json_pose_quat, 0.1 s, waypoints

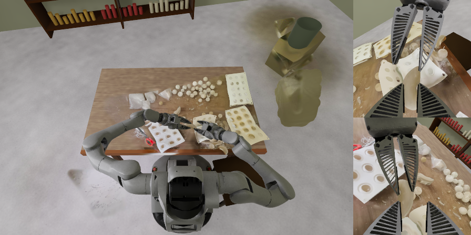R 446 -111 158, 59 53 -61, 80 -44 40, 46. L 460 -54 140, 10 -78 -62, -91 18 -37, 24. Camera -158 20 1288, 51 1 -86, -1 -100 -2
{"right": {"position": [0.446, -0.111, 0.158], "rotation": [0.044, -0.727, -0.525, -0.440], "gripper": 0.046}, "left": {"position": [0.460, -0.054, 0.140], "rotation": [0.201, 0.509, -0.741, 0.389], "gripper": 0.024}}

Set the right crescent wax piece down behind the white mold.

{"right": {"position": [0.401, -0.149, 0.152], "rotation": [0.065, -0.755, -0.490, -0.430], "gripper": 0.047}, "left": {"position": [0.467, -0.038, 0.151], "rotation": [0.202, 0.509, -0.742, 0.388], "gripper": 0.011}}
